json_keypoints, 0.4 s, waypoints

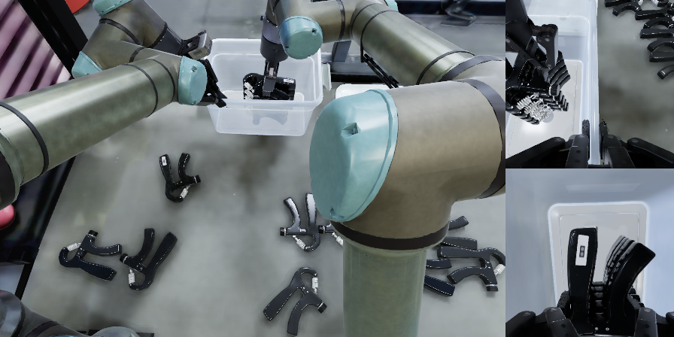R 700 9 109, 0 13 -99, -100 5 1, 61. L 581 122 174, 0 -53 -85, -100 0 0, 12. Camera 75 1 765, 47 5 -88, 5 -100 -2
{"right": {"points": [700.1, -7.0, 228.2, 739.8, 7.0, 108.8, 659.3, 11.2, 109.7]}, "left": {"points": [581.2, 185.5, 276.5, 564.8, 122.4, 174.5, 596.5, 122.3, 174.3]}}

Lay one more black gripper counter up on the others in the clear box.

{"right": {"points": [701.2, -7.0, 227.3, 747.0, 6.5, 107.8, 654.0, 11.5, 109.0]}, "left": {"points": [581.5, 185.6, 276.8, 570.8, 122.6, 174.7, 590.8, 122.6, 174.6]}}
